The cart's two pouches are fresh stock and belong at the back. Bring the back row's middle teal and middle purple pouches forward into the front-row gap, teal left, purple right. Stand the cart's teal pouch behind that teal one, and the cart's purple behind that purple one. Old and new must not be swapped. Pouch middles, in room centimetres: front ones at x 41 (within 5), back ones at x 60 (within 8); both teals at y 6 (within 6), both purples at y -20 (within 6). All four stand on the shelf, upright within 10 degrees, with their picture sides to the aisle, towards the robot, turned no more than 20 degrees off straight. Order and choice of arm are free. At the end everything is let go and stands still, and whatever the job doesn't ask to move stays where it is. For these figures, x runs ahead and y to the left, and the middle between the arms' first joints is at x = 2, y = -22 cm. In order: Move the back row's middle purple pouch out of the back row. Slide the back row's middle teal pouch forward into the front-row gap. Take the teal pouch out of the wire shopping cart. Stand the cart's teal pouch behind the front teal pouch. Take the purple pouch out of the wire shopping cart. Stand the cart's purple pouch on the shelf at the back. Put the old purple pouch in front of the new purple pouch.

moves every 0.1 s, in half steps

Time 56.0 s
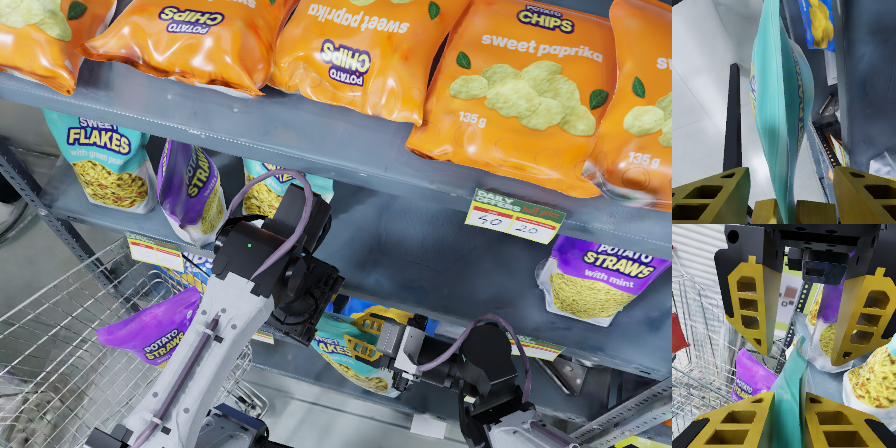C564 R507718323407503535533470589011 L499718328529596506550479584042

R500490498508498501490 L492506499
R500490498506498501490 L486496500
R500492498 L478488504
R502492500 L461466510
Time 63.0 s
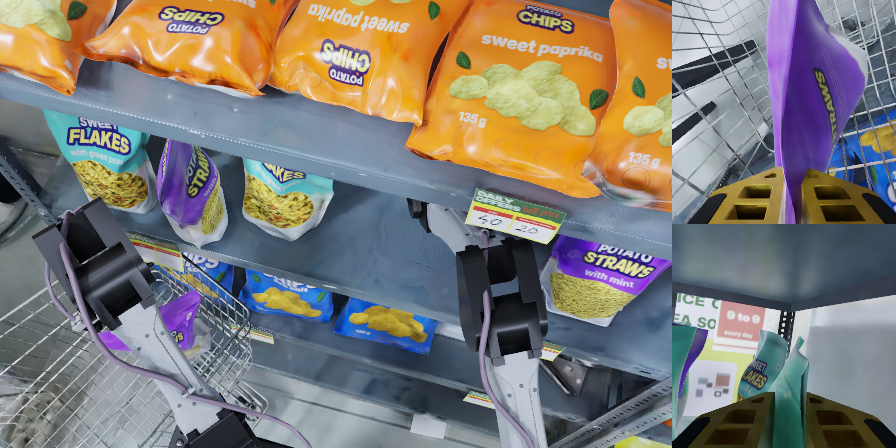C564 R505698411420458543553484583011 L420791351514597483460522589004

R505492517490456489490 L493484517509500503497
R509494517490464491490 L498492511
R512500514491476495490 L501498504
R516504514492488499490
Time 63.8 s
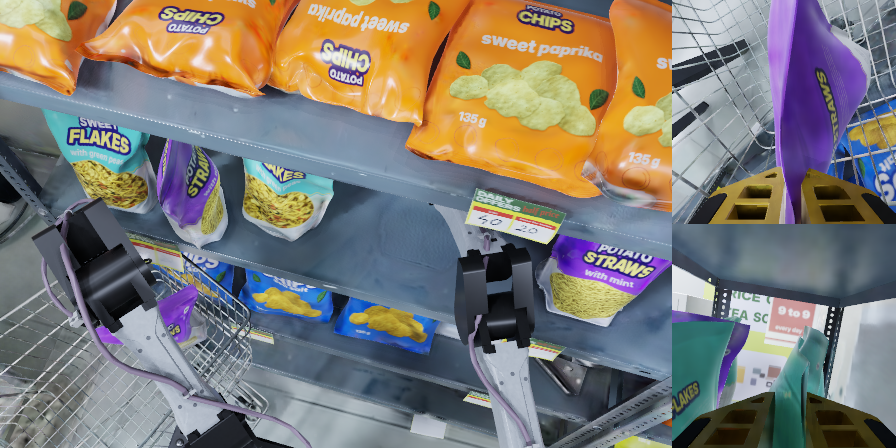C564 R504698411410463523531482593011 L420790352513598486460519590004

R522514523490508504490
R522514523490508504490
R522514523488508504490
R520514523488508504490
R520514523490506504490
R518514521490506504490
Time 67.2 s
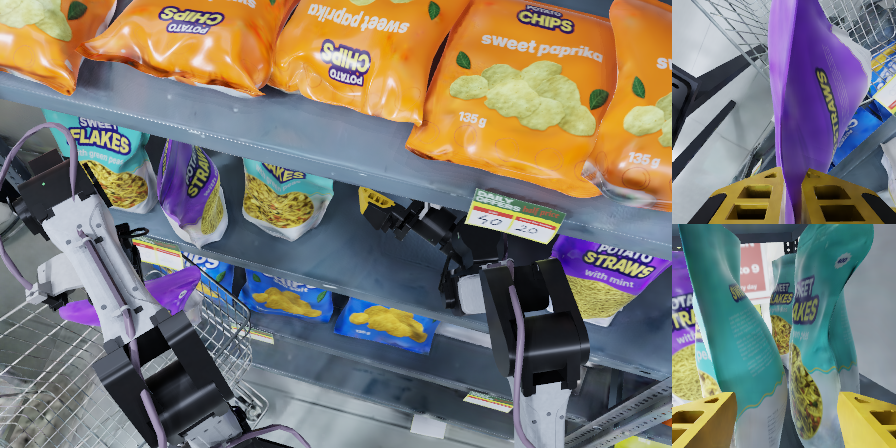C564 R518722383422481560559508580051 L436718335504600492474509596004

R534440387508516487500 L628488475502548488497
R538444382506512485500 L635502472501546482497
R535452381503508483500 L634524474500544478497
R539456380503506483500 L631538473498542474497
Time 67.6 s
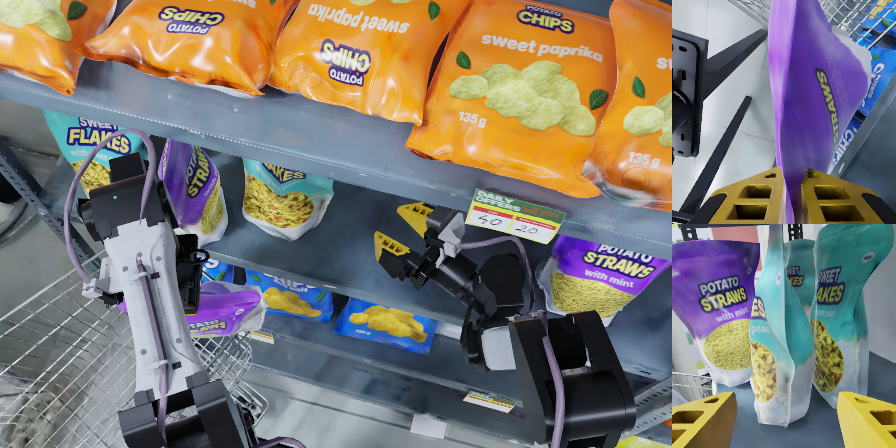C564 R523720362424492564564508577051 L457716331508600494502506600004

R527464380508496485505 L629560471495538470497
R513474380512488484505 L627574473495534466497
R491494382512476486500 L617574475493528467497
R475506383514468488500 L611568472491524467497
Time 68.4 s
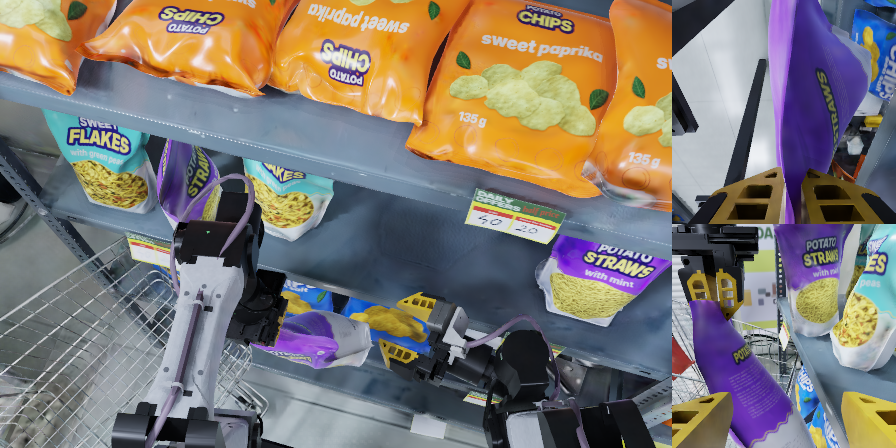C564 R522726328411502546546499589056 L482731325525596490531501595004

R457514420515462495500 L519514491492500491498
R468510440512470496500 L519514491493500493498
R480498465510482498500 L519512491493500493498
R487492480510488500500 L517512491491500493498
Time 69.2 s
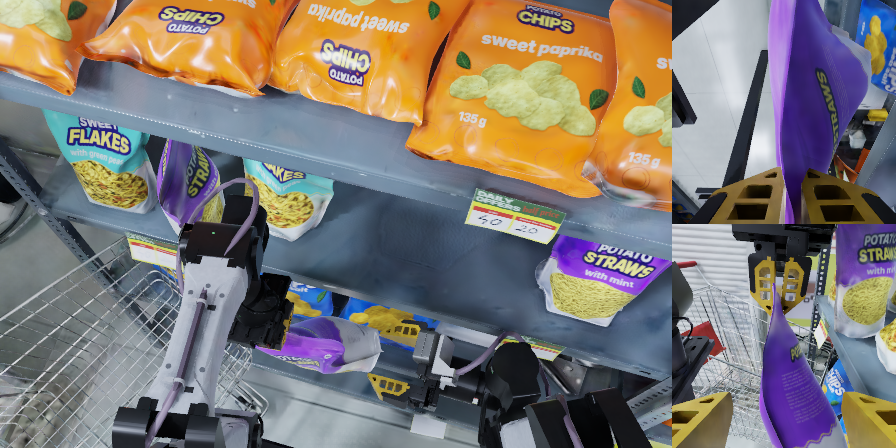C564 R517730317405502530530493595056 L485732324528595488531503595004

R495488493504496501500
R497488496
R498490498
R498494500
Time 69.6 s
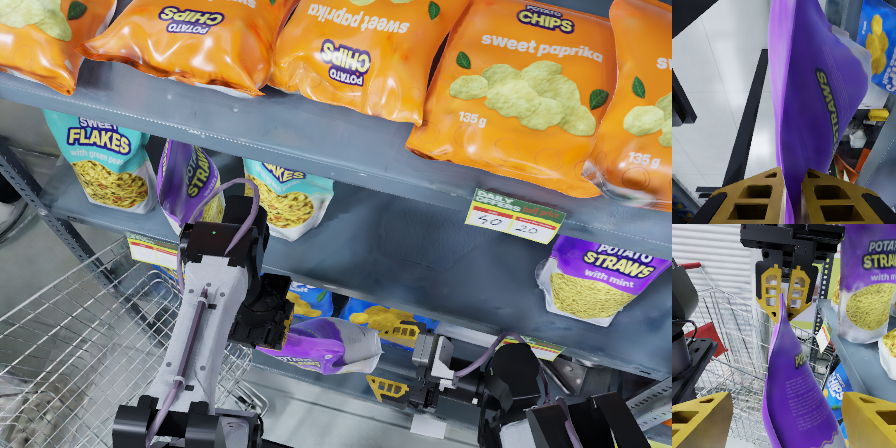C564 R516729316404501529528492596056 L485732324528595487531503595004

hold
hold
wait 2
R490500504
R483500505
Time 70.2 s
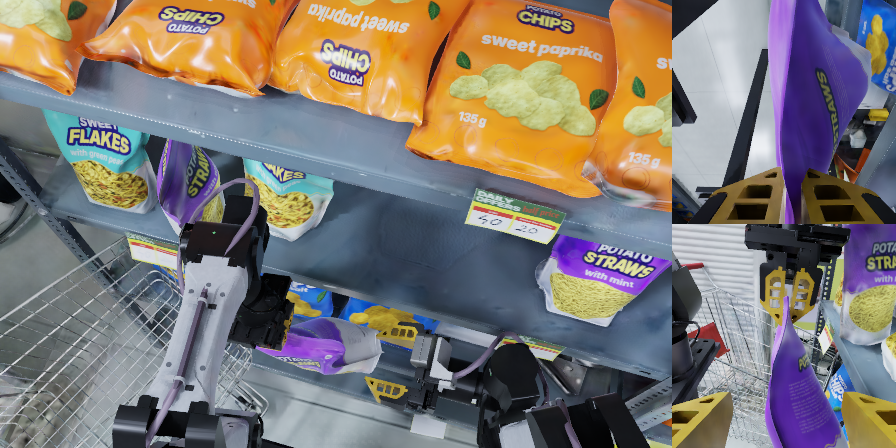C564 R515728315404501527526491596056 L485732324528595487531504595004

R461502512
R445502523502504500500
R433502537502508500500
R428502546500512502500
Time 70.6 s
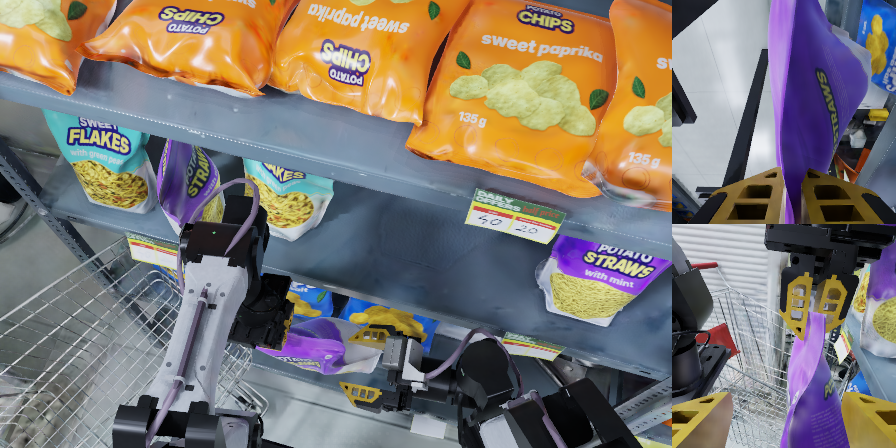C564 R505729315402502521521490597056 L485732324528595487531504595004

R433502549500514502492
R441504548498516500492
R458502541498516500490
R470506537498514500494
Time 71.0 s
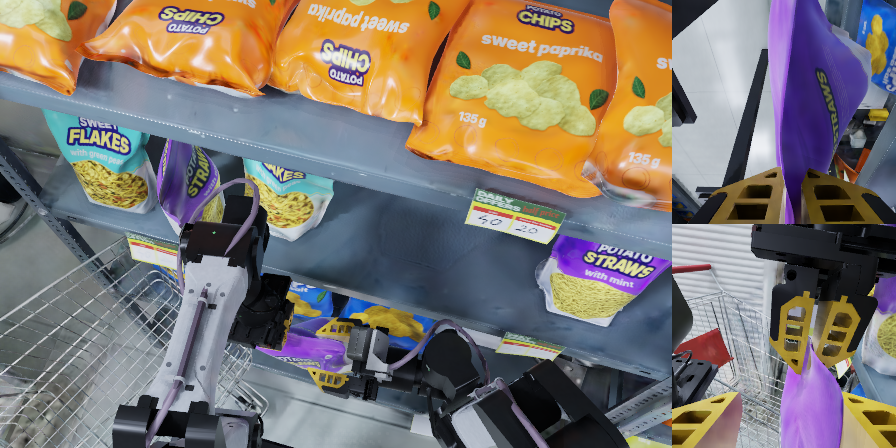C564 R496728318402501522522488597046 L485732324528595487531504595004

R485510531496512499460
R494510525496510499460
R496508515496506499479
R495508509496502501489 L501498504
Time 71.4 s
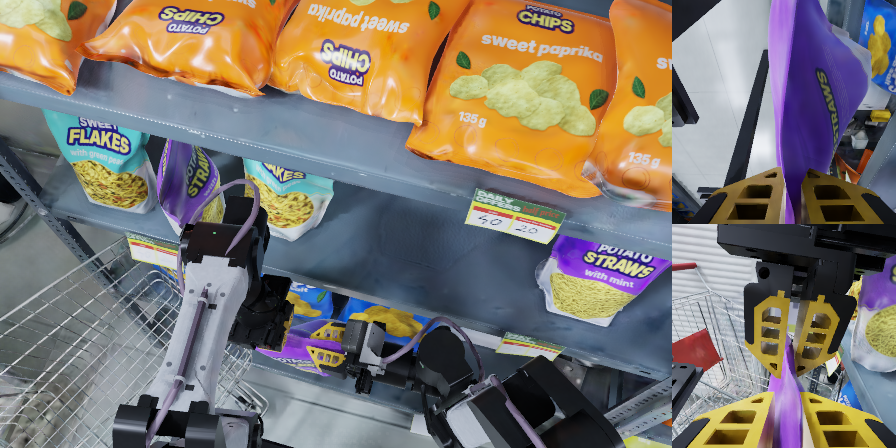C564 R494728321404501527527489596011 L485733324528595487531504595004

R495508507496502501490 L501498504
R495508507496502501490 L501498504
R497506507496502499490
R497506505
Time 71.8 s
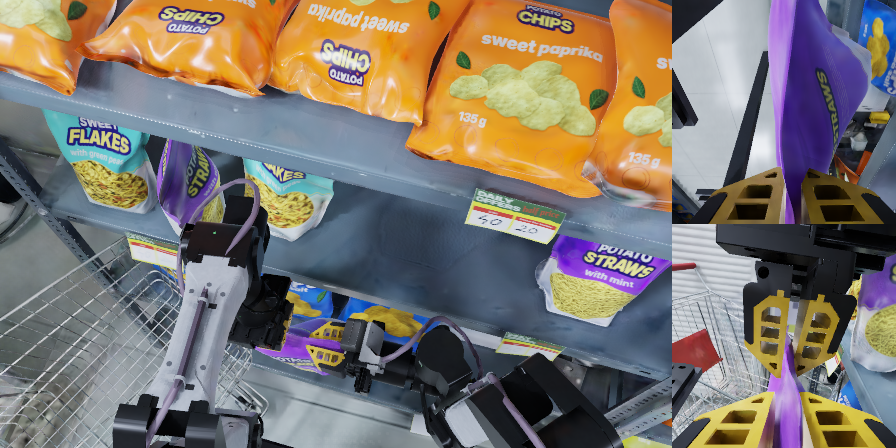C564 R494729322404501527527489596011 L484733324527595487531504595004

R496504503 L502496502
R498504502 L502496502
L502496502
L504496501
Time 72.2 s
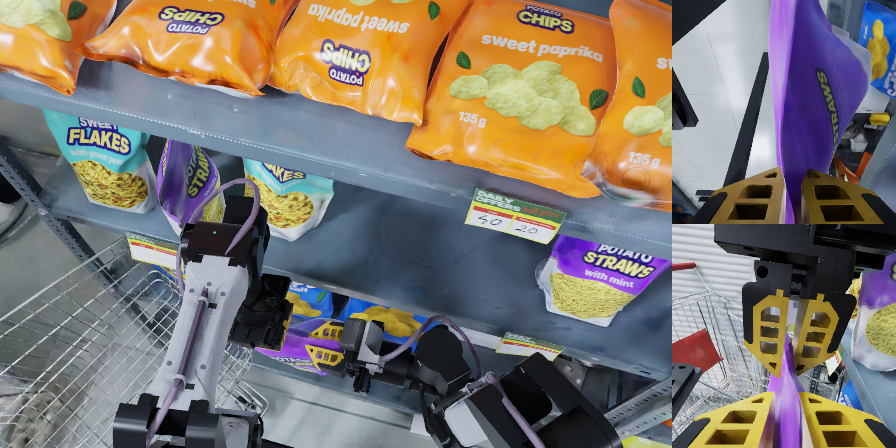C564 R494729322404501527527489596011 L484733324527595487530504595004

L504496501
L504496501
L504496501
L504496501
L504496501
L504496501501502496540
L504496501501502496540
R502494500 L496502499500502502523
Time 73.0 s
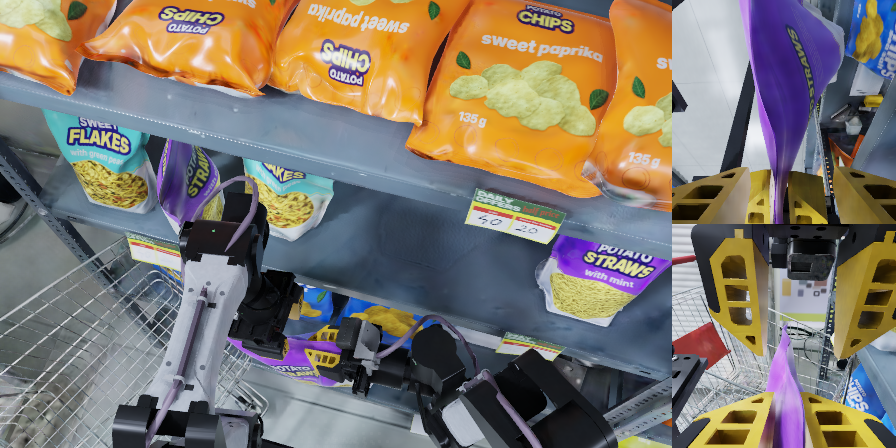C564 R493733321404507527527497596011 L488731325535593488532500595042

R502472502515500506491 L481512495498500512500
R505470503517500505491 L477514496497500517500
R504476501515500504491 L477514496499500516500
R504482501511500502491 L477514496499498516500
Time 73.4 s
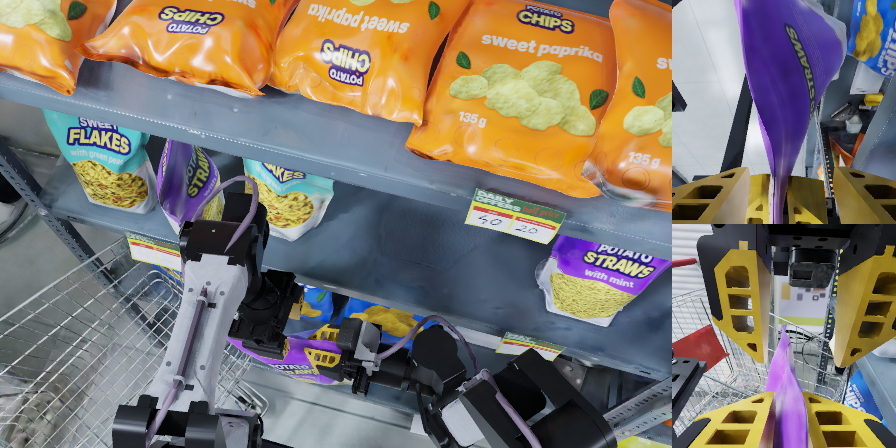C564 R493732321404505527527494596010 L488731325535593488532500595042

R502482500509500503491 L479512495498498512500
R502486500507500503491 L477502498498498511500
R502492500 L476492500497498507500
L463470508499500504500
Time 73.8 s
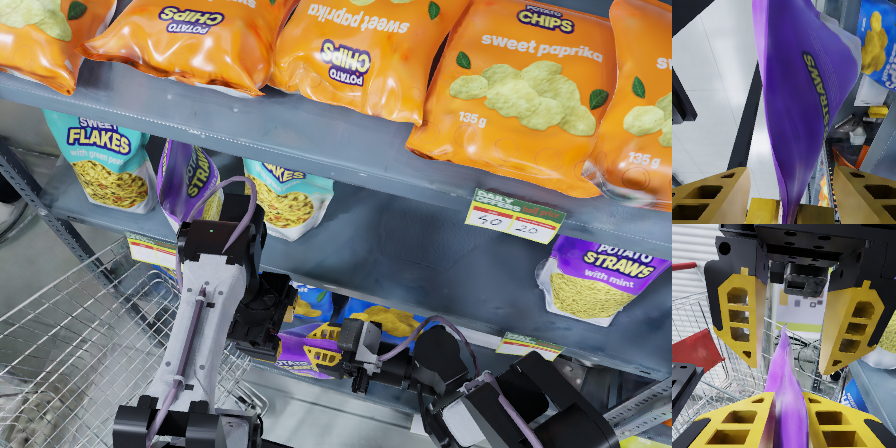C564 R493730322404502527527491596010 L484731324529595487531504595042

L453450522505504503500
L451444532516516514505
L455450532524528524505
L458456527531538540500
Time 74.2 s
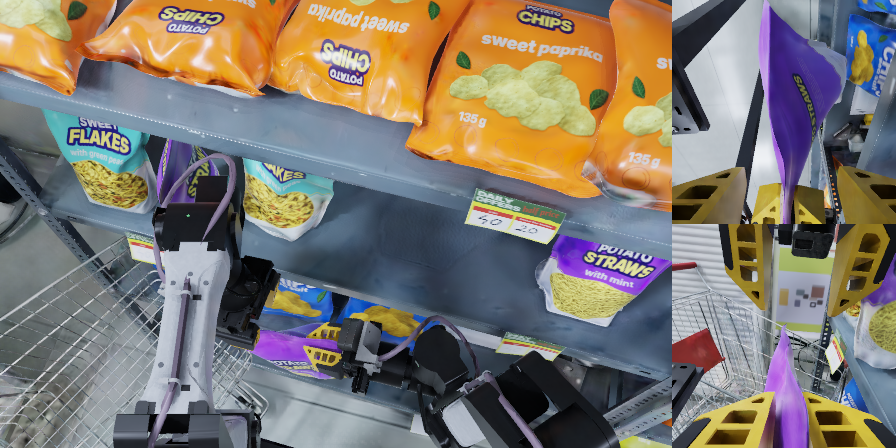C564 R493730322404502527527491596010 L477723328521597492536500593047

L457456523536542549500
L457452521541544554500
L455450524544544558500
R508492501500504502491 L452452526544544560505
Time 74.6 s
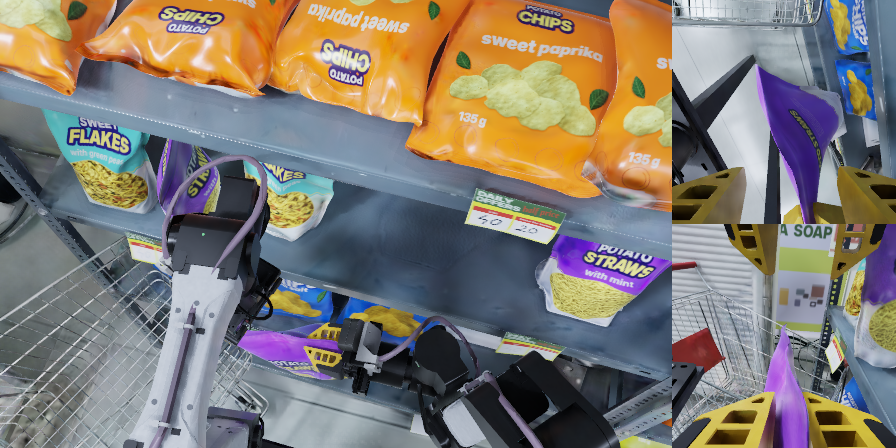C564 R493730321404502527527491596010 L472717329496600509558495581048

R514482500499508504491 L451452532546544559505
R530458497498518511491 L447454533550542557500
R542436497497526517491 L446462531548542557500
R559420501494536523491 L442472530547542555500
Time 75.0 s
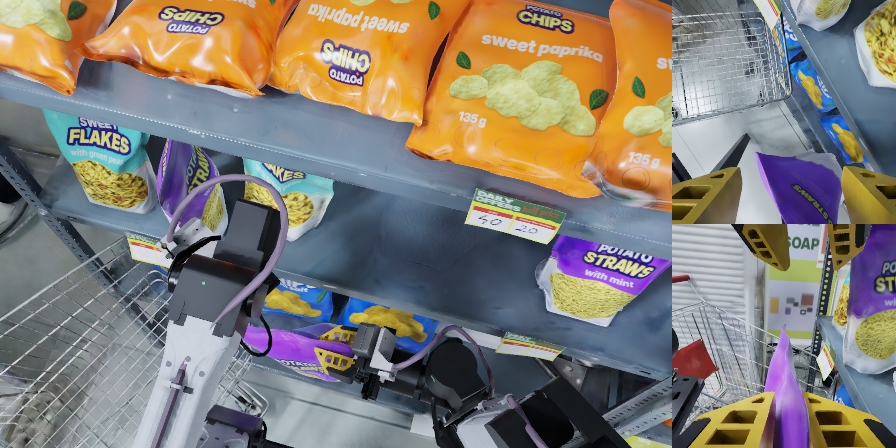C564 R498722319406496534534491594010 L466710336478588542576488564051

R566414505492542526491 L442476532547542555500
R569422511488546528491 L442482530545542553500
R569428515486548529491 L442488528543542554500
R568436519485550531491 L446494527539544554506
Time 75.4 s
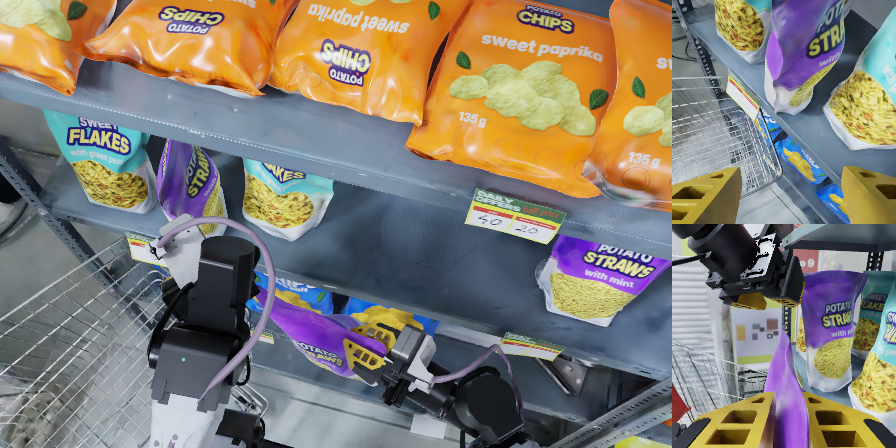C564 R508708318416484553554497584010 L457705344470560574587486546053

R566440520487550531491 L456498525537550553506
R564444520487550533491 L473502531534556549500
R562448520487550533491 L492504536534562547500
R562452520485550533491 L512502539537566543500
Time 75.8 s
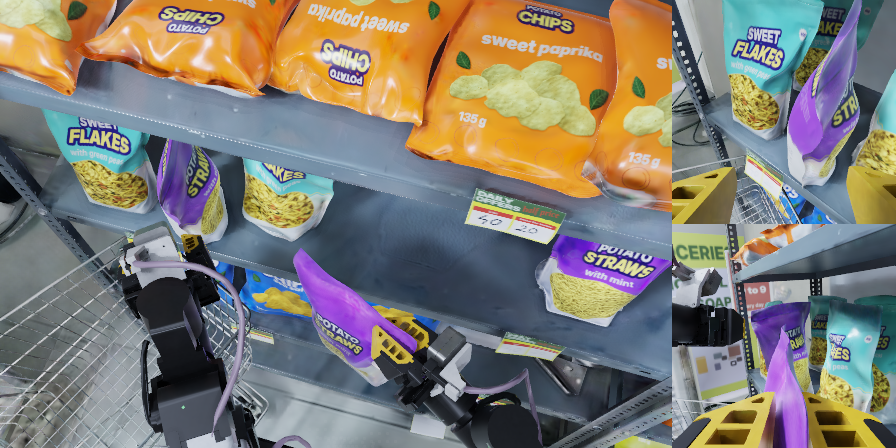C564 R518698319434475571571508570010 L444701348468529590594498534057

R564454522485550535491 L525498539540568536500
R562454522487548534491 L536498533537562526500
R560450523491546532491 L539502528531556519500
R546458519492536526491 L536514522520546509500
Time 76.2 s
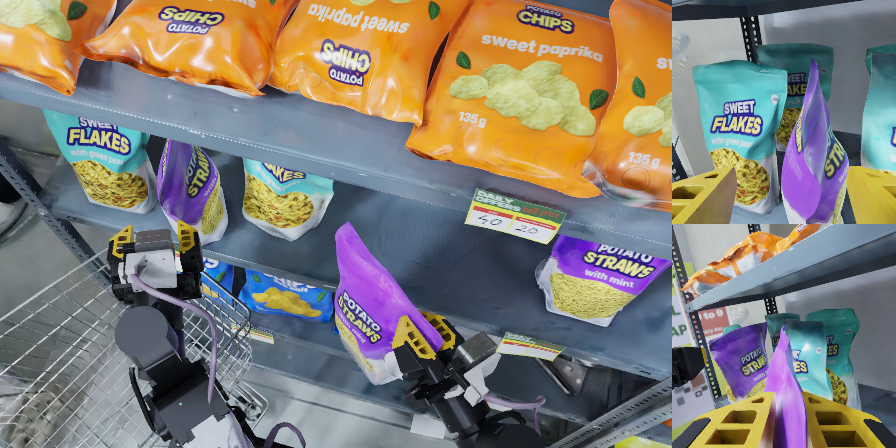C564 R526693320455471584584519552010 L444696354487499599599511513057

R533458517494528523491 L529520514509534503500
R518460511497516519491 L524520508499524496500
R508462509498508514491 L519514503499516496500
R501466506500502512491 L512510500499510496500
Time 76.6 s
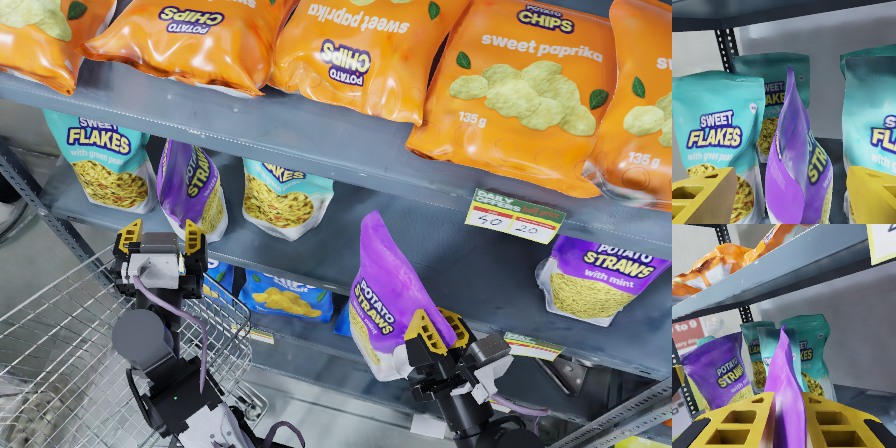C564 R530692322465472589588523542010 L447697355497495600599512504057

R494466503500500512491 L508512501497508496500
R492466503502498512491 L504512501497506496500
R492466503502498512491 L504510499497504496500
R492472503502496510491 L504508499
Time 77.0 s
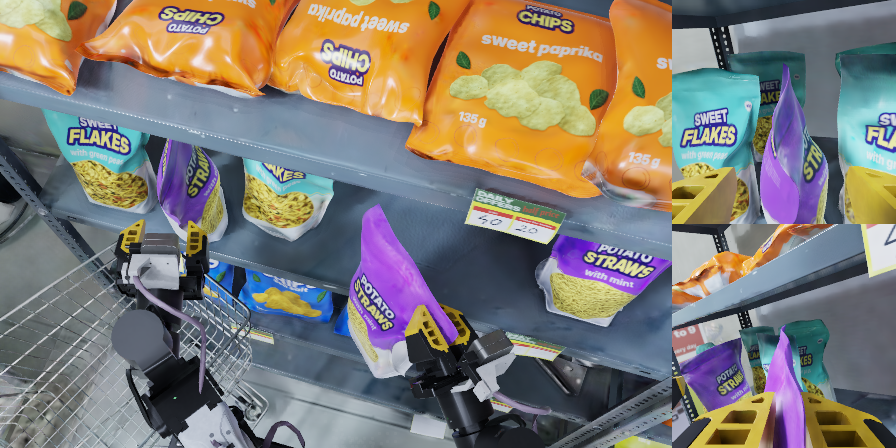C564 R530690322466470589587525542010 L447698356499496600599511502057

R492484501499496506491 L502504500
R494494499
R496498501
R498504502
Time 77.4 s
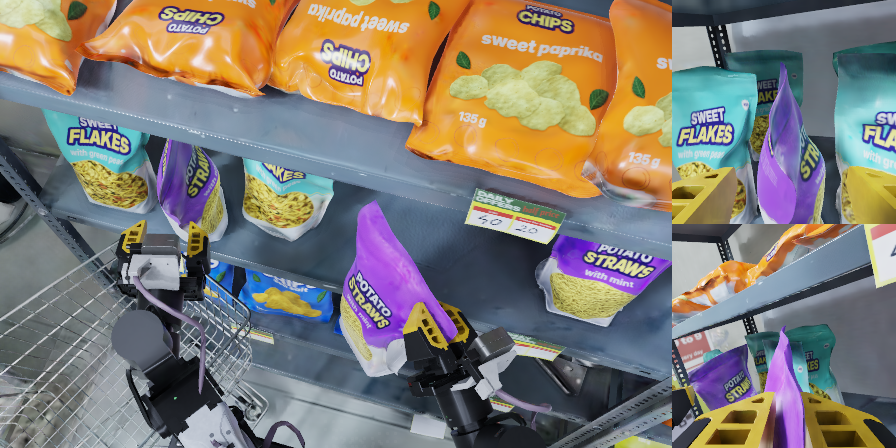C564 R529688322466469589586528543010 L447699356500496600599511501057

R500504502
hold
hold
hold
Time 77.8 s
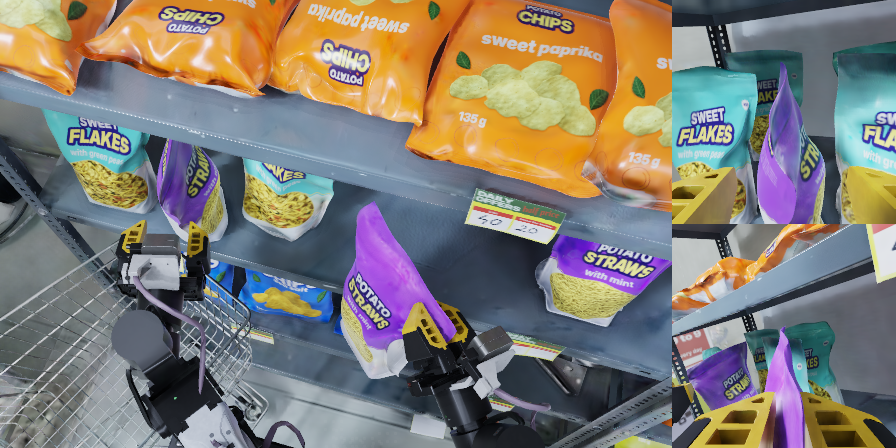C564 R529688322466470589586528543010 L447699356500496600599511501057

hold
R500498510502504500491
R500498522502508500491
R499494545504516501491
R502498561504522499491
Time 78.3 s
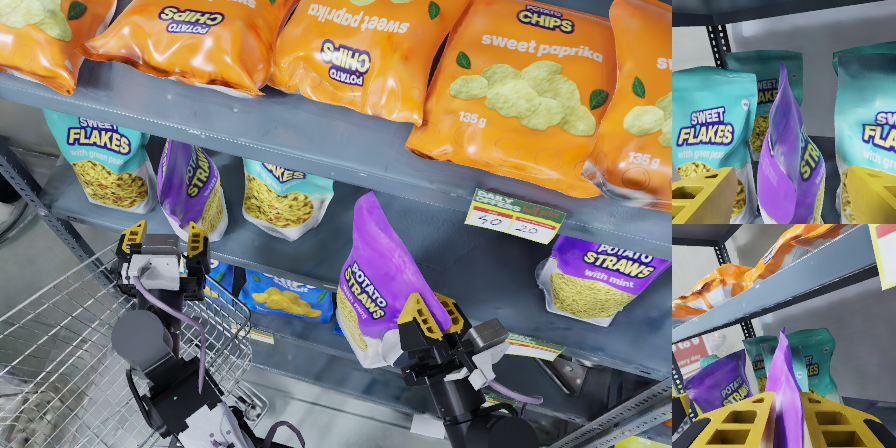C564 R528687327469467589587529541010 L447699356500496600599511501057

R502504573504526497491
R504508576501528496491
R503510583501528496491
R504512586501528496491
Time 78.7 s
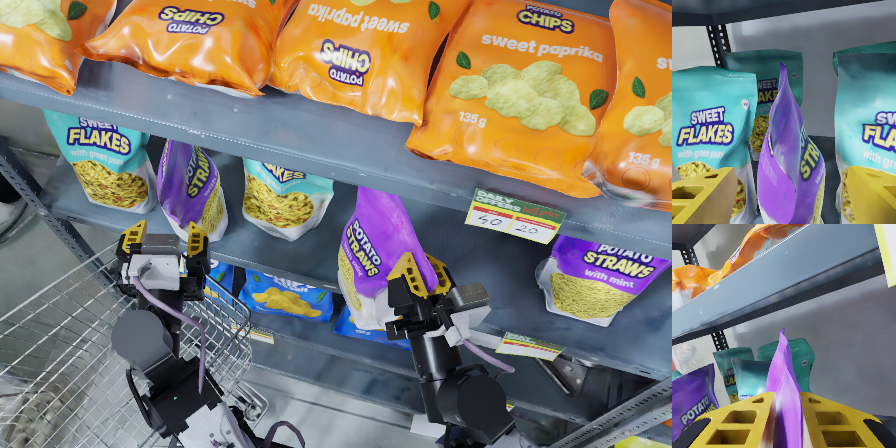C564 R527688340482466592591529529010 L447699356500496600599510501057

R501514591501528496491
R499518593499528496491
R500520597499528496491
R500520599499528496491
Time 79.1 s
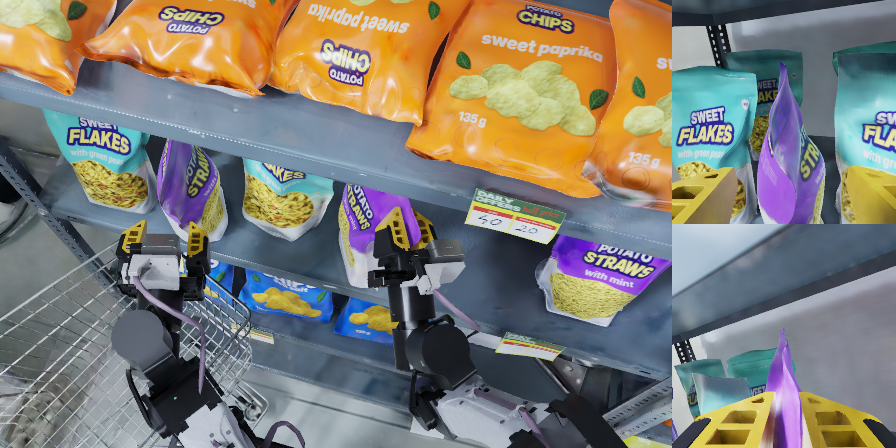C564 R524690357494466594594529516010 L447699356500496600599510501057

R507520594499524496491
R512520587499520494491
R524516575499510496491
R533514566499502496491
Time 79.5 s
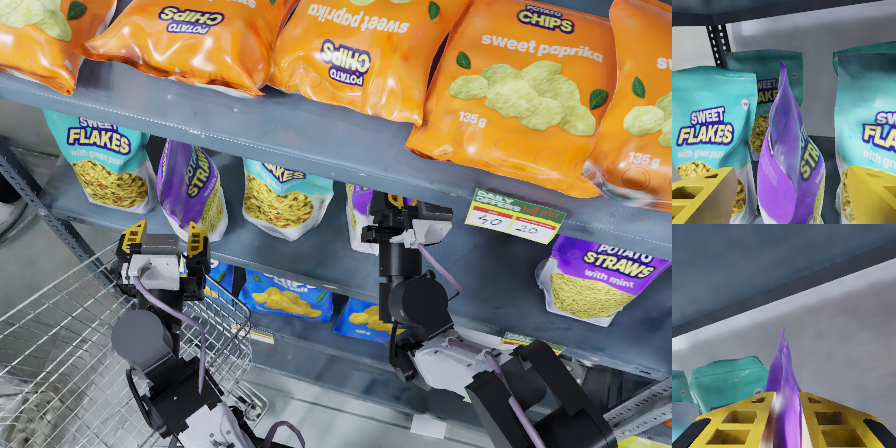C564 R527692372504466594596529506010 L447699356500496600599510501057

R541514552499486494491
R542516546499472494491
R546514533497458496491
R546514523497446496491
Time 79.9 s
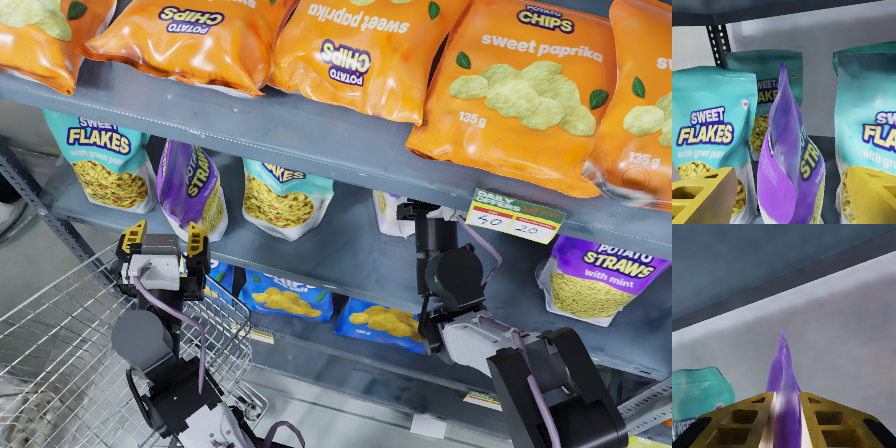C564 R539693381498467594595528512010 L447699356500496600599510501057

R546510511498438498491
R547506500498432498491
R537512492496432499491
R527514490496434499491
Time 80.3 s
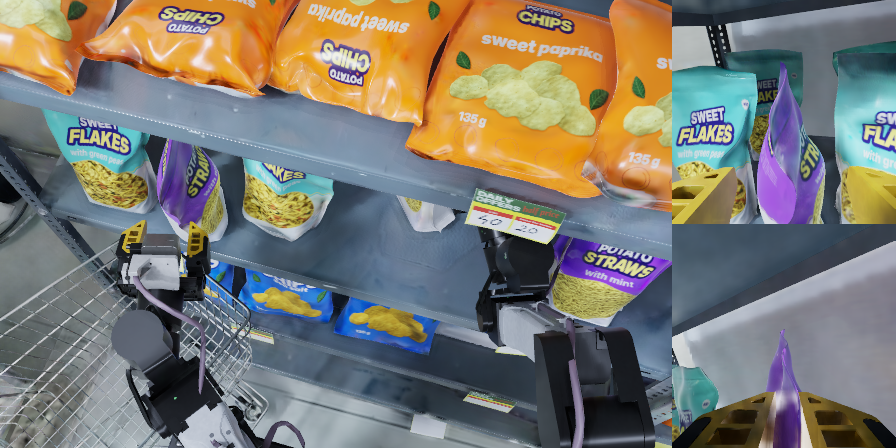C564 R553694384476467591589529534010 L447699356500496600599510501057

R504518489496446499491
R490522489496460499491
R484528488496474499491
R489530492496484501491
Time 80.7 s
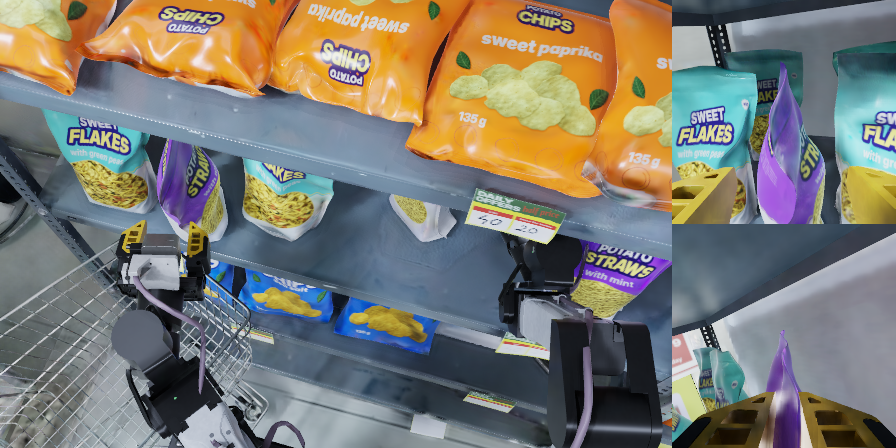C564 R552695383459468585581530551010 L447699356500496600599510501057

R499528496498492500491
R506530497
R508524499
R510518498
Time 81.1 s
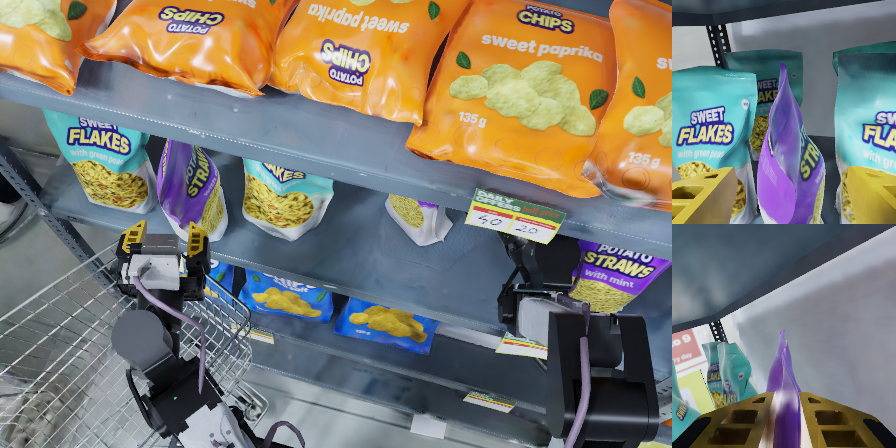C564 R551697383456467584579529553010 L447699356500496600599510501057

R510516498496504501535
R510514498496504501535
R510520498494504501523
R510532498490504502500
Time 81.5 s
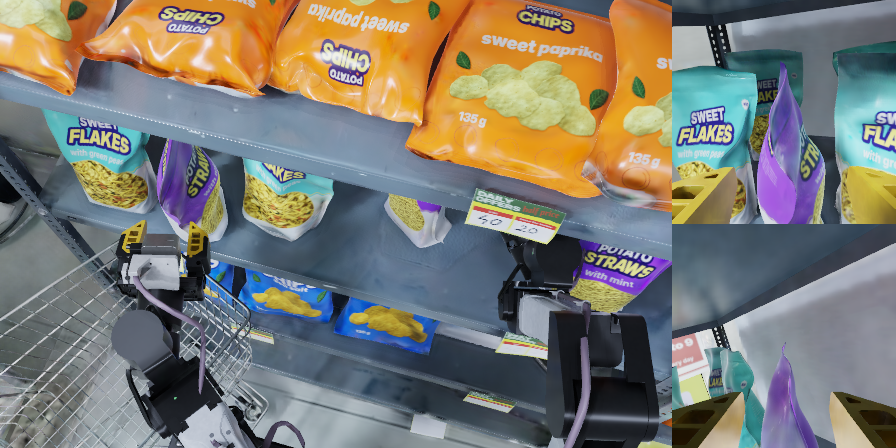C564 R551695383456465582579528555043 L447699356500496600599510501057

R510532498490504502500
R508532499490504502500
R504528497492502499500
R502520500494502499500
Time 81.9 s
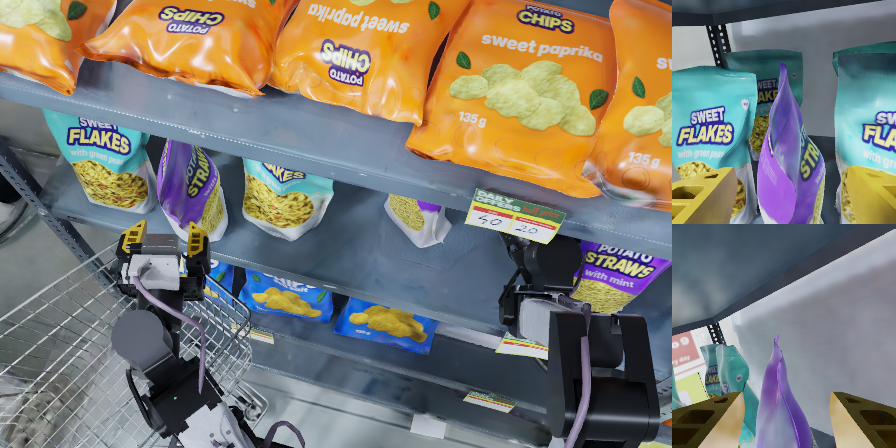C564 R552697382457467584580529553043 L447699356500496600599510501057

R507514491
R511510480493500497500
R523508454491500493505
R529494428492498491505
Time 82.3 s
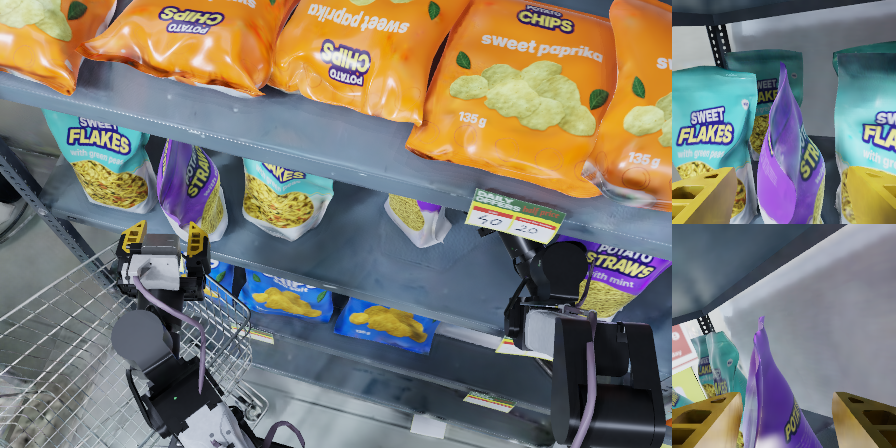C564 R557702378460473588581533547047 L447699356500496600599510501057

R512508423493504483500
R491532433492510473500
R460576456490522461500
R445598474492534453500
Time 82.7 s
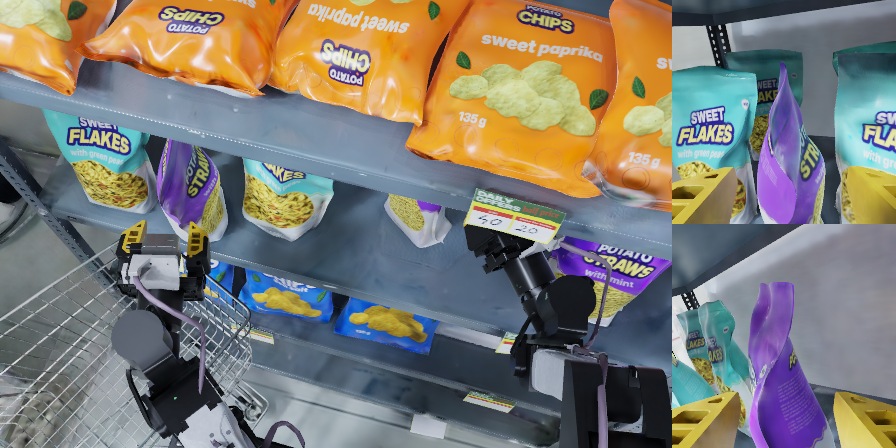C564 R558707368463482591586530541048 L447699356500496600599510501057

R434612491490542451500
R444620503486552452500
R450626516477558459500
R455622522474560466500
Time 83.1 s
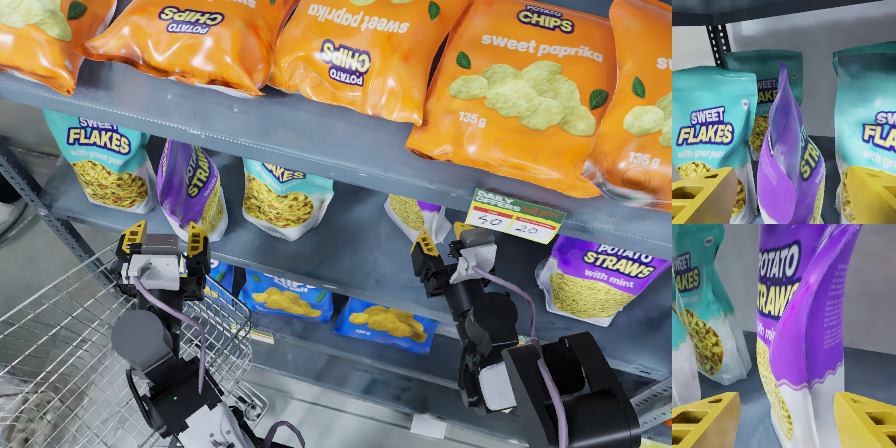C564 R543727366475498597596511525048 L447699356500496600599510501057

R455608534472560476500
R451598545471560484500
R452580544476558492500
R456568540481554497500
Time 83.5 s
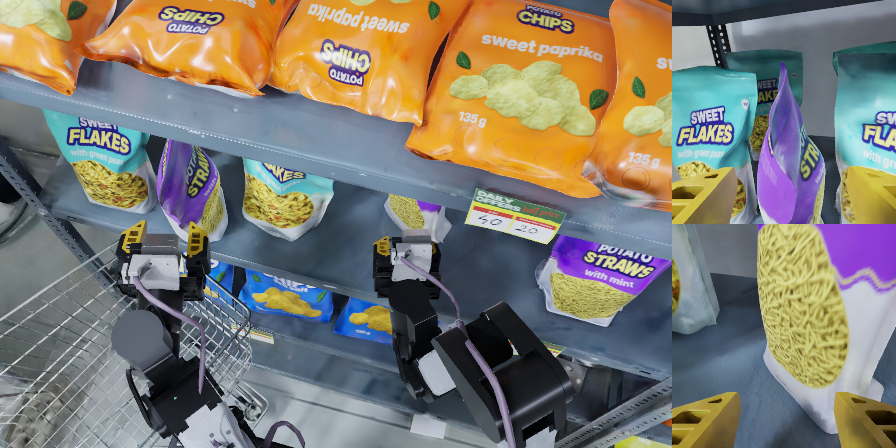C564 R530749372504522597600497496048 L447699356500496600599510501057

R470546529488542502500
R481528519495532505500
R490508512501520506500
R489502508503512504500
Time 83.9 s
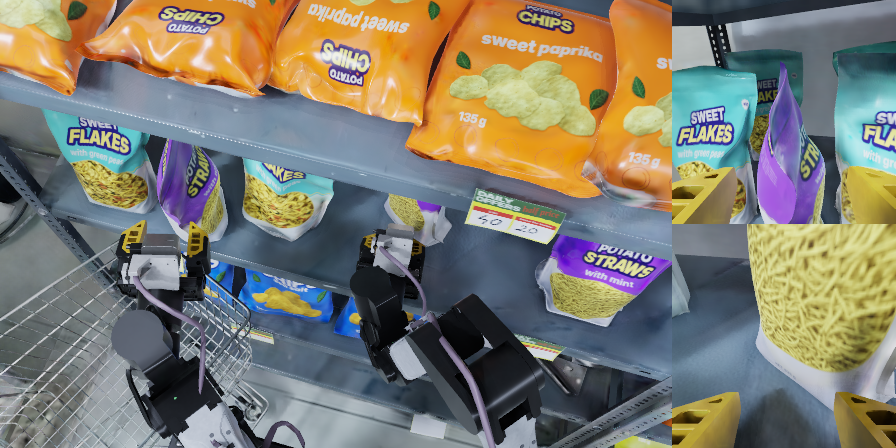C564 R529754374519526594598496481048 L447699356500496600599510501057

R488502504
R484504503
R482506503
R480506503
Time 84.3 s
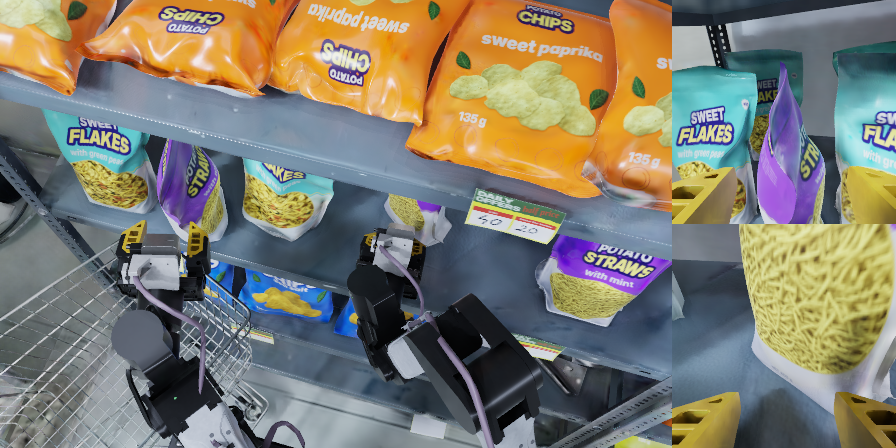C564 R529754375522526594598497479048 L447699356500496600599510501057

R484506503
R492502501
R496500501
hold
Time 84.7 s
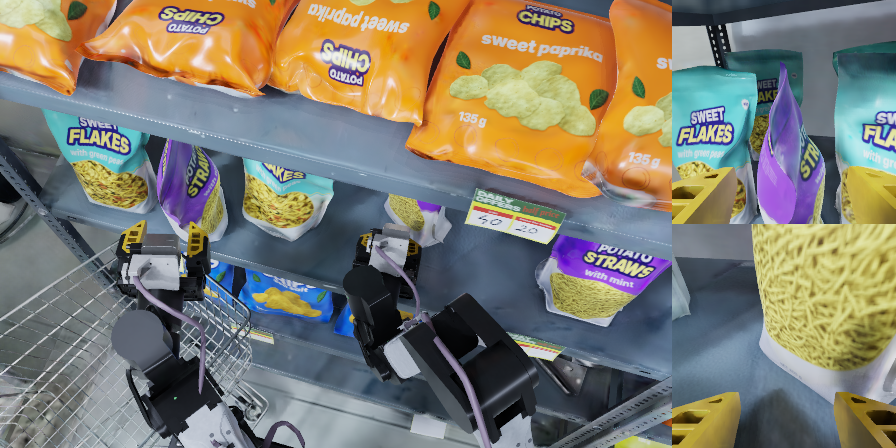C564 R527754375521526594598497479048 L447699356500496600599510501057

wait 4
R506502509 L498500511
R513502516 L497502519
R522502525 L495502541
R531502529 L493500558
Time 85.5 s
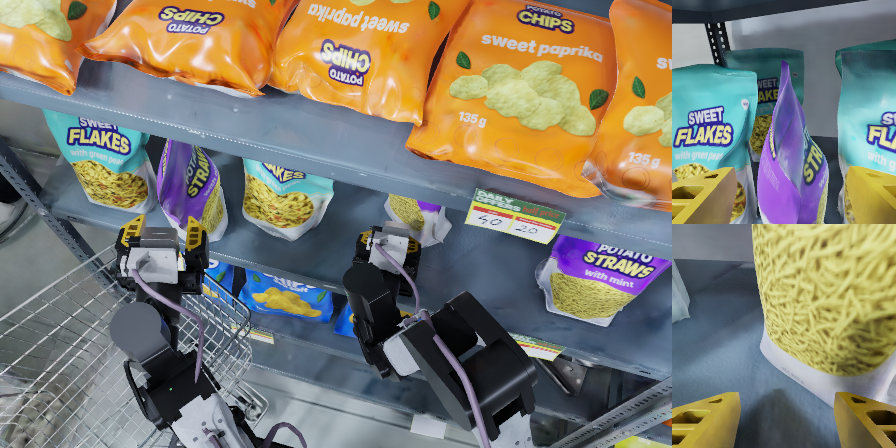C564 R528754376521526594598498478048 L447700359500497600600510500057

R538502532 L494498574
R538502532 L493486580
R538500534 L492470578507496505500
R545498537 L492468574507494505500
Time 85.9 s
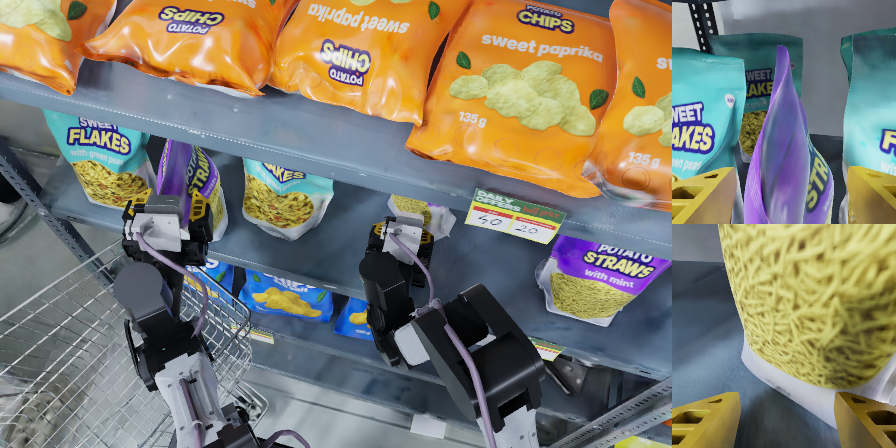C564 R534755381522527594597498478048 L446704372502501600600507498057

R547498541 L493468558507494505490
R547496541 L495470545507496507490
R548496543502494500500 L496468527509496507460
R548496543502494500500 L499468518509498507460
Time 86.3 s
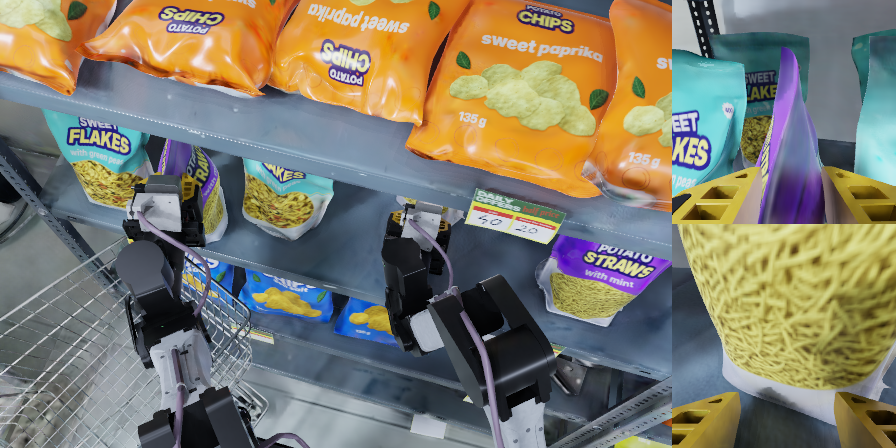C564 R541755386523527594597498477048 L445704377500501600600507500028

R548496543502494500500 L502468512509498507472
R543496542502494500500 L502468510509500507476
R535496543502492500500 L502468510509500505477
R528496546502492500500 L502468510509500505477
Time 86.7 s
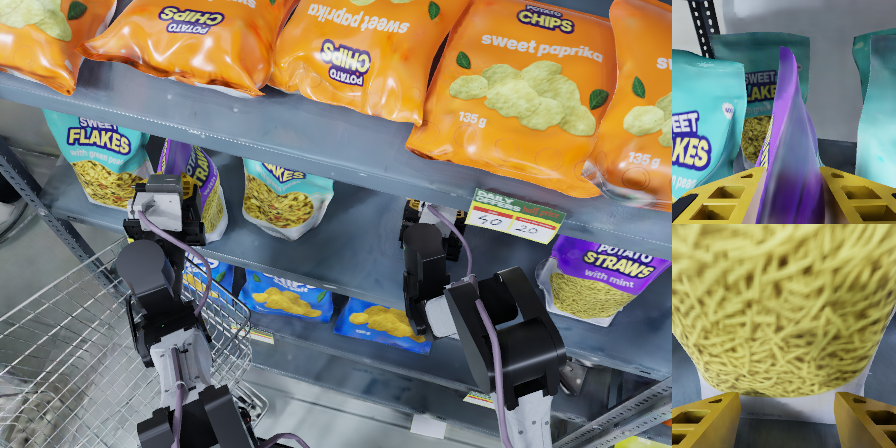C564 R548755392523527594597499477048 L445704378500501600600508500025

R521498543500492498500 L502468510507500505490
R516498538500492498500 L501470506507500505490
R506498513500494498500 L501470504509500505490
R501498492 L500474502507500505490
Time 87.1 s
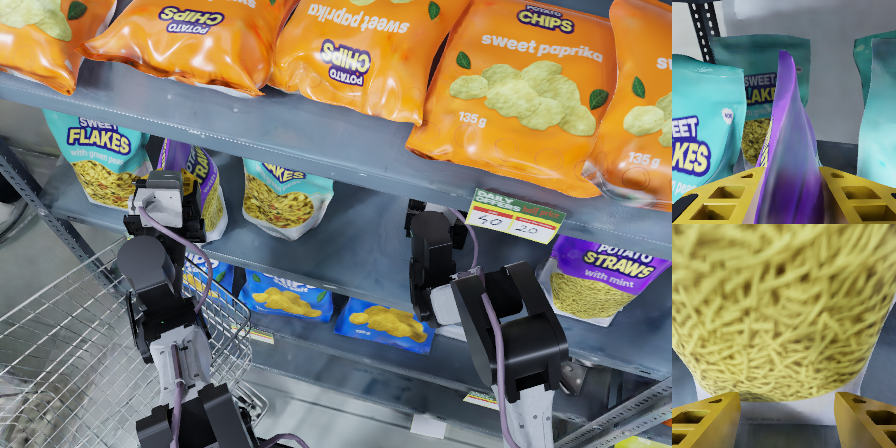C564 R550755397522526594597499477048 L446703379499501600600508501025

R489496455 L500468502509504503490
R480492424 L500464500511506502490
R477474394502494500500 L502462498511508502490
R477442386510496500500 L506464497510512500490
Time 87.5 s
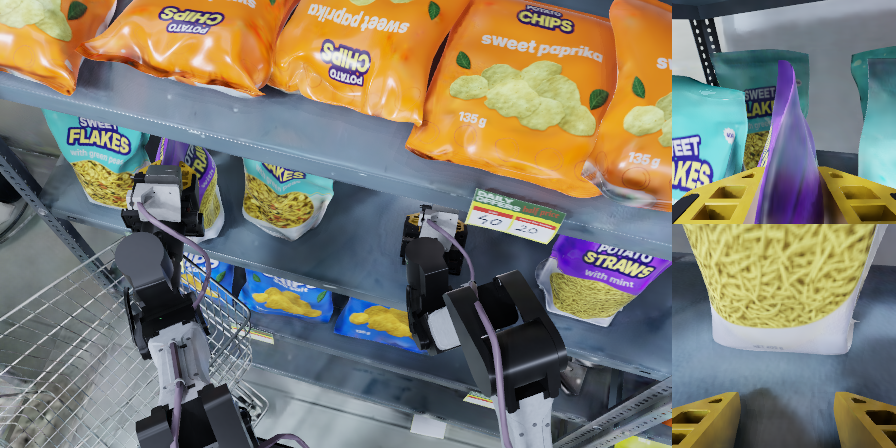C564 R547758384519530594598496481048 L446699380501497600599510499024

R488432378512498502500 L504472497508510499490
R497438371511498502500 L503480495506508499490
R505444368508498501500 L501488496504506497490
R509444367508498501500 L499492496
